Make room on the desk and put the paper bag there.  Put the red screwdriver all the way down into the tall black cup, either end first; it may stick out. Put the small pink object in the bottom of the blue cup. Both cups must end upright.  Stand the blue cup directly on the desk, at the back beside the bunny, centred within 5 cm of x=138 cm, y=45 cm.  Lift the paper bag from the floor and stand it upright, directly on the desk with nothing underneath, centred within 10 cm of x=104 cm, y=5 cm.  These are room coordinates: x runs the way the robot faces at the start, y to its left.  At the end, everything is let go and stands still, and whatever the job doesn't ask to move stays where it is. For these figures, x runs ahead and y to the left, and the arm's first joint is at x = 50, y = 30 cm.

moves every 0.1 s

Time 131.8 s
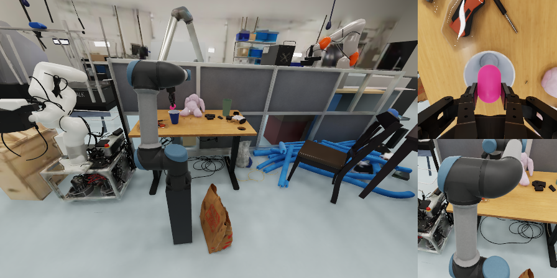C529 R425590557508600499500501600032

R502497500
R501498500
hold
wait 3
R499512500
R499522500
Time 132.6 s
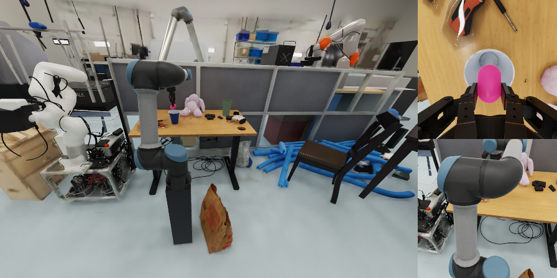C529 R425590557508600500500500600032

R499539500
R499553500
R499555499
R499552499
R499541499
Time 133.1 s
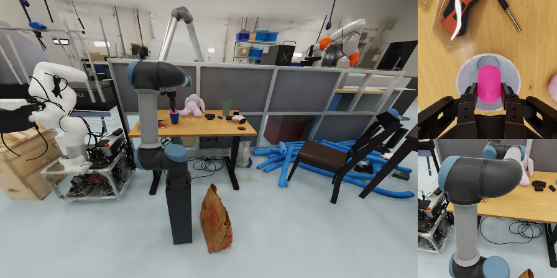C529 R425602557508600500500500600032

R499531499
R499521499
R499514499
R499510498
R499508498
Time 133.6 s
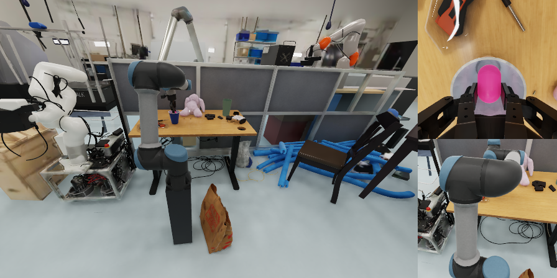C529 R425607557508600500500500600032

R499506498
R499505499
R499503499
R499503499
R499502499
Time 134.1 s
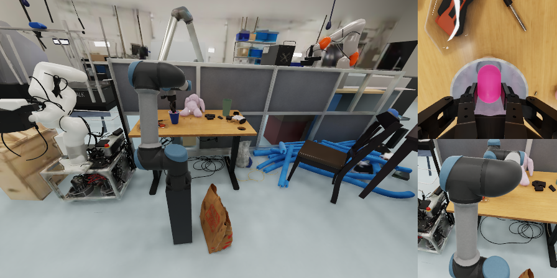C529 R425608557508600500500500600032

hold
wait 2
R499501500500500500514
R499500500500500500507
R499500500500500500507
R499500500500500500507
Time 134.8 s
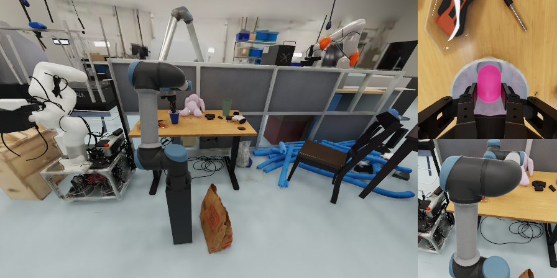C529 R425608557508600500500500600037

R499500500500500500505
hold
hold
hold
R500488500
R500477500
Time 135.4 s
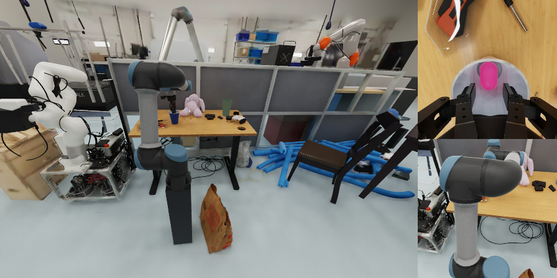C529 R425608557508600500500500600039

R500465498501500503500
R500456496503500505500
R500461489507499511500
R501469482511498516500
R502480475515498522500
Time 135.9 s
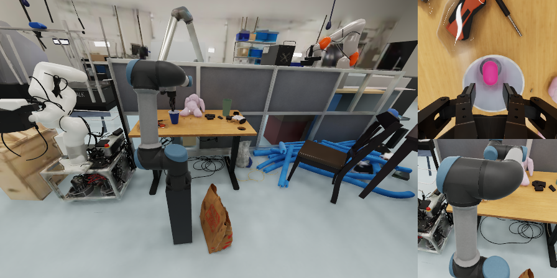C529 R424599555500600504500496600039

R502489470518497526500
R502503472517497524500
R502514475515498522500
R501523482511498515500
R502529488507499510500
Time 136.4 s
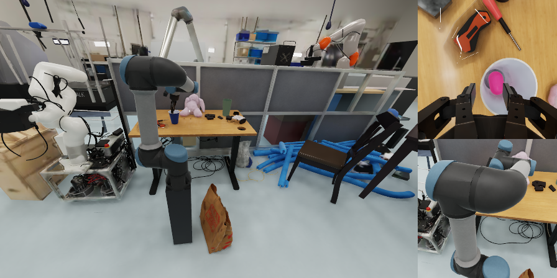C529 R424601547477596518500481598039

R502526493504500505500
R502521497502500502500
R502514498
R502508500
R502504500
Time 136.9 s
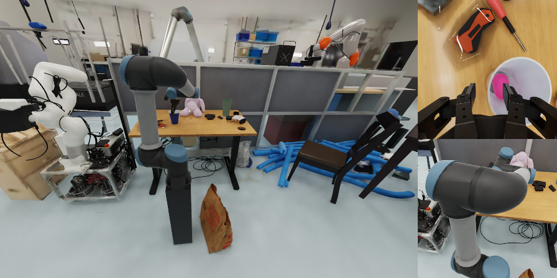C529 R424606546474594521500479598039

R502502500
R502501500
R502500500
R502500500
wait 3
R501499500500500501461
R500499500500500501461
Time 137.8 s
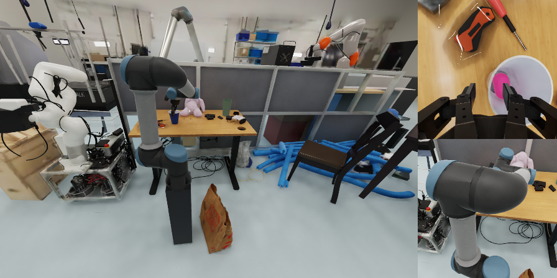C529 R425607546474594521500479598039

R500499500500500500461
hold
R499499500500500500474
R499499500500500500490
R499489501500500500493
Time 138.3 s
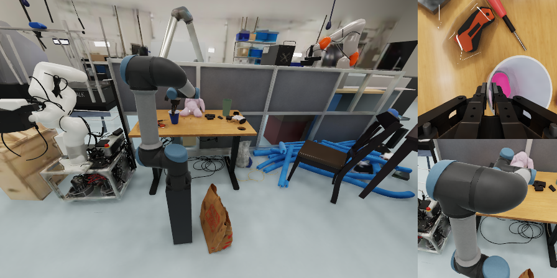C529 R425607546474594521500479598007

R499479503500500500493
R495471512500499500493
R492466520
R483469538501498500493
R475475554500497500493
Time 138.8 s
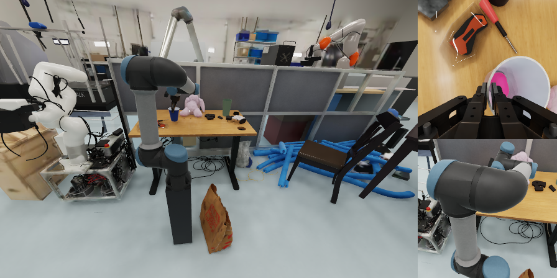C529 R423600550474594520499479598007

R466482573500496500493
R459487587500495500493
R455492597500494500493
R452496602500494500493
R451500602500494500493
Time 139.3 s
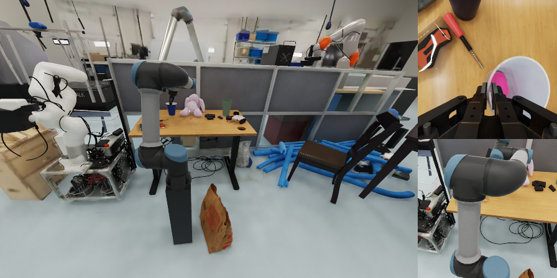C529 R414596573473594519495479598007

R451503601500494500493
R456505589500494500493
R461506577500495499493
R470512558500496499493
R477518542
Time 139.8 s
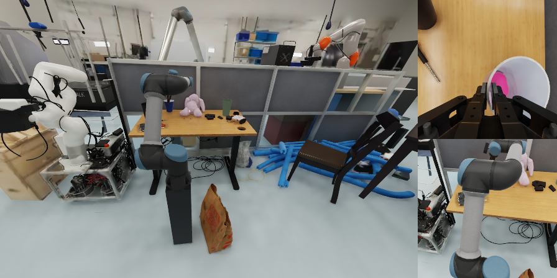C529 R402597601472594518490479597007

R485524526
R490528514
R493525507
R495521503
R496515501
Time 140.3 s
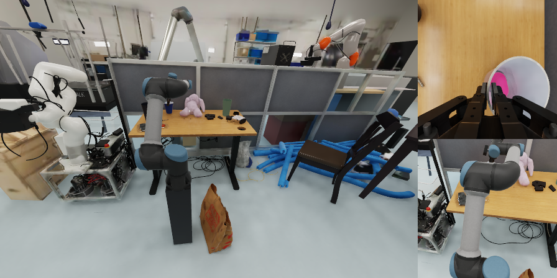C529 R399604607472594517488479597007

R497510500
R497506500
R497504499
R497503499
R497502499
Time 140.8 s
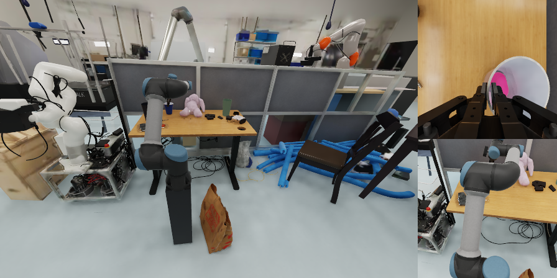C529 R398606607472594517488479597007

R497501499
R498501500
R498501500
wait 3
R499500500500500500523
R499500500500500500523
R499500500500500500523
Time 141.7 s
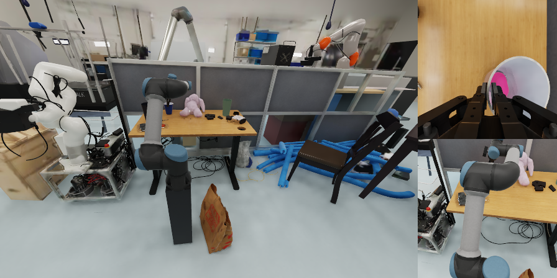C529 R398606607472594517488479597012

R499500500500500500523
R500500500500500500514
hold
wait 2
R502491498500500500494
R504481497500500500494
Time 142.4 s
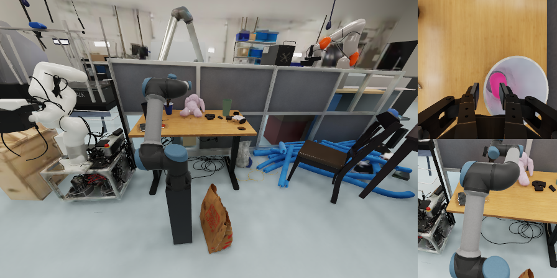C529 R398606607472594517488479597030

R507473491499497500494
R510464486498495500490
R511469476497490499500
R511475467495485499500
R511491452492477498500
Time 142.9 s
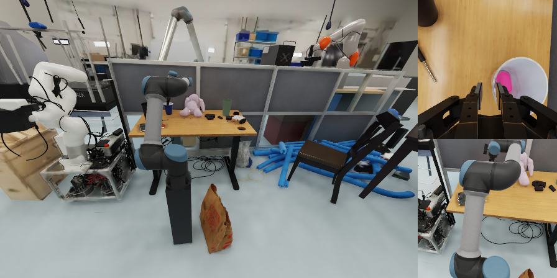C529 R400600603472595513483482597021

R510504439489470497500
R509515432487466496500
R509522429487464496500
R507528437488469497500
R504533447490474497500
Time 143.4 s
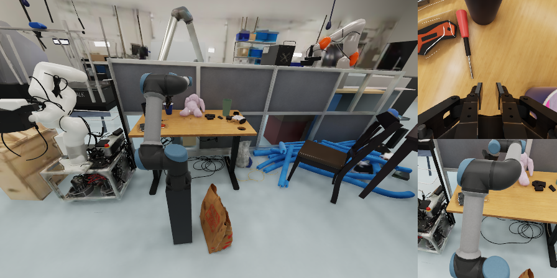C529 R402604584475596492452494588020

R501532462493482498500
R499529474496488499500
R499522484498493499500
R499516490499496500500
R499509495
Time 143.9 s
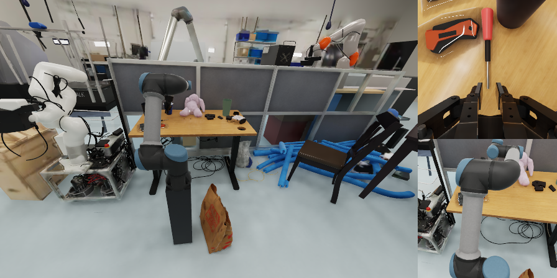C529 R402614575478596483439500579020

R499503497
hold
R499498499
R499498499
R499497500
R499497500
R500497500
R500497500
R500497500
R500497500
R500497500
R500497500
R500497500
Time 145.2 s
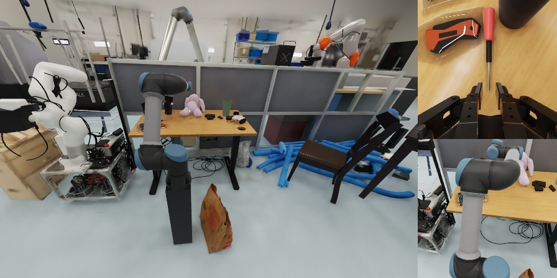C529 R402615574478596482438500579020

hold
hold
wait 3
R499509499
R498518499
R497529498
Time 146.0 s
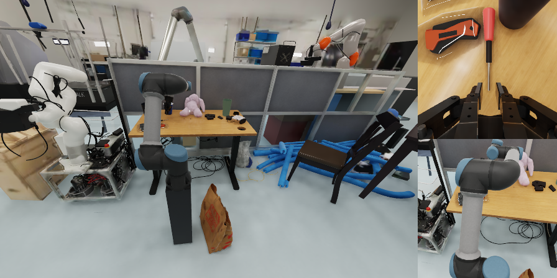C529 R402616574478596483438500579020

R496539497
R496539496
R496537496
R496530497
R497523497
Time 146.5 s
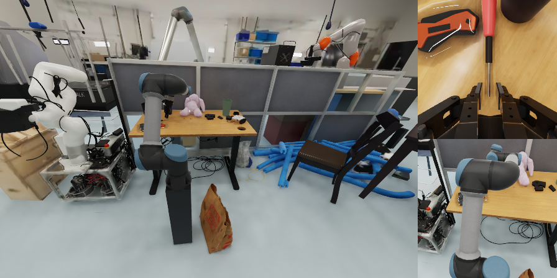C529 R401624574478596483438500579020

R498517498
R498512498
R499509499
R499507499
R499506499
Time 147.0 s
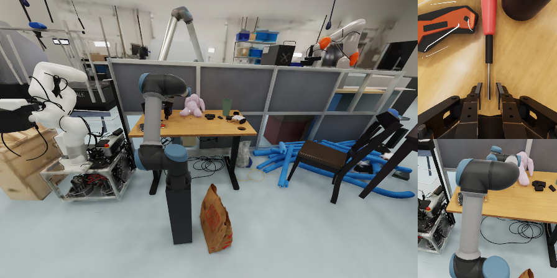C529 R401627573478596483438500579020

R499505499
R499504499
R499504499
R500503500
R500503500
R500502500
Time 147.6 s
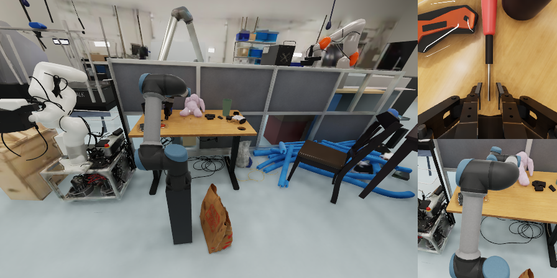C529 R401628573478596483438500579020

hold
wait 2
R500501500500500500480
R500501500500500500480
R500501500500500500480
R499500500
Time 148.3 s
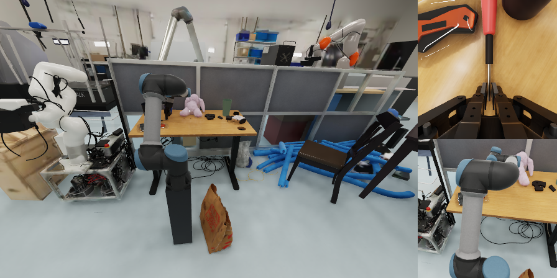C529 R401628573478596483438500579007

R499500499500500500493
R499500499500500500495
R502491498500500500495
R504481497500500500495
R508459495501500499495
R512438494503499498495
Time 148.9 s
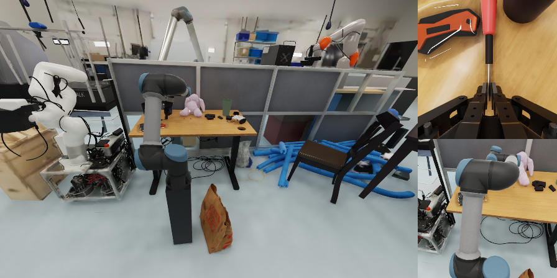C529 R401627572478596482438501579005

R510418495509496495495
R508404496514494492495
R503395497520491489495
R498389498524489487495
R493387497528487485495
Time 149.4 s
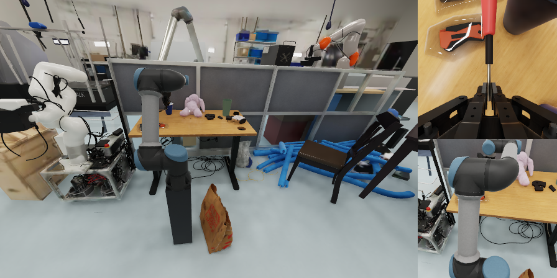C529 R402599571487599495433495574005

R489385497531486483495
R482390495534484481495
R476394493537483479495
R467406491540482478495
R460417488542481476495
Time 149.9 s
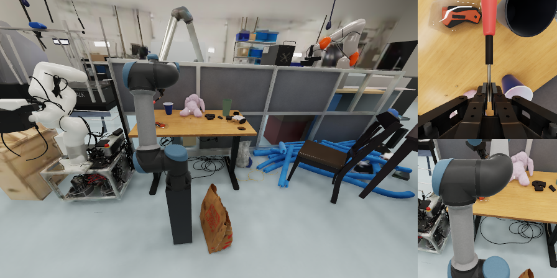C529 R396569570505596529419487558005

R451433485544480476495
R445446482545479475495
R440459479545479475495
R438468477545479475495
R442475477541481477495
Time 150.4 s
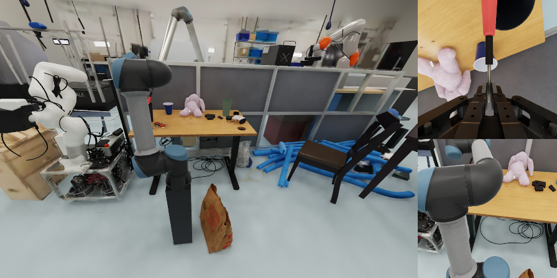C529 R379554566515569571406489531005

R446480478537483479495
R457485481530487483495
R466489484524490487495
R476493488517493491495
R484495492512495493495
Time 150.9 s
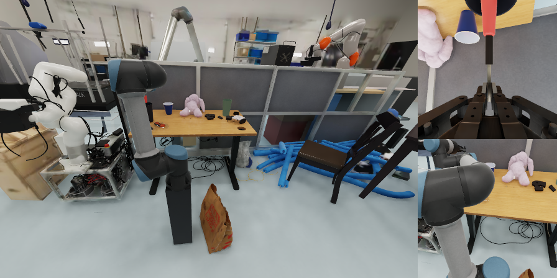C529 R366550561513542590401498516005

R490497495507497496495
R495498497504499497495
R498498498
hold
hold
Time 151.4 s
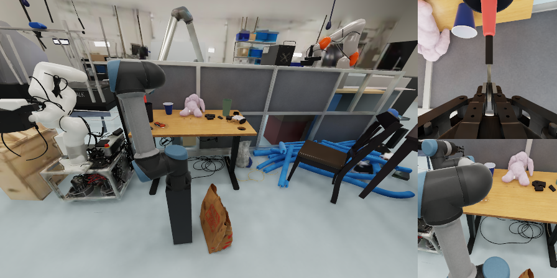C529 R364550560513538592401500514005

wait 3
R501510502
R501520505
R501541509
R502558513
R503571516
